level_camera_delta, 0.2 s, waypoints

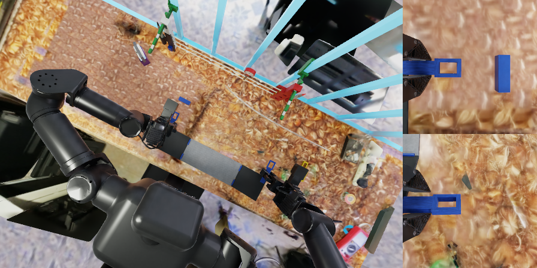R 315 938 -202, -6 97 23, 87 16 -46, 31. L -148 979 35, 8 98 16, 89 0 -46, 22. Camera 996, 0 100 -2, 100 0 0

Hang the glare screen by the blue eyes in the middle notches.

R504510498499500499499 L500500500500500500478
